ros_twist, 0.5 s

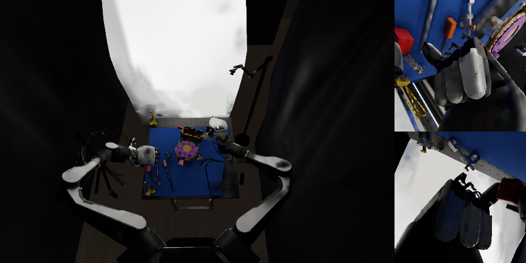R 540 -77 82, 22 81 -54, -95 31 7, 18, tips 47 96 65, 49 51 71, 27 75 4, 40 74 -11, 54 71 -26. L 380 232 50, -37 -2 -93, 5 -100 0, 30, tips 30 -103 72, 28 -50 74, 13 -73 13, 26 -76 -3, 41 -77 -15. Camera -139 -24 1206, 53 0 -85, 0 -100 0

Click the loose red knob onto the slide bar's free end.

right_twist: {linear: {x: 0.000, y: 0.000, z: 0.000}, angular: {x: 0.00, y: 0.00, z: 0.00}}
right_gripper: {position: 0.000}
right_thumb: {thumb_x: 0.000, thumb_y: 0.000, thumb_z: 0.000}
right_index: {index_x: 0.000, index_y: 0.000, index_z: 0.000}
right_middle: {middle_x: 0.000, middle_y: 0.000, middle_z: 0.000}
right_ring: {ring_x: 0.000, ring_y: 0.000, ring_z: 0.000}
right_little: {little_x: 0.000, little_y: 0.000, little_z: 0.000}
left_twist: {linear: {x: -0.028, y: -0.001, z: -0.010}, angular: {x: 0.01, y: 0.08, z: -0.07}}
left_gripper: {position: 0.035}
left_thumb: {thumb_x: 0.000, thumb_y: 0.000, thumb_z: 0.000}
left_index: {index_x: 0.000, index_y: 0.000, index_z: 0.000}
left_middle: {middle_x: 0.000, middle_y: 0.000, middle_z: 0.000}
left_ring: {ring_x: 0.000, ring_y: 0.000, ring_z: 0.000}
left_little: {little_x: 0.000, little_y: 0.000, little_z: 0.000}
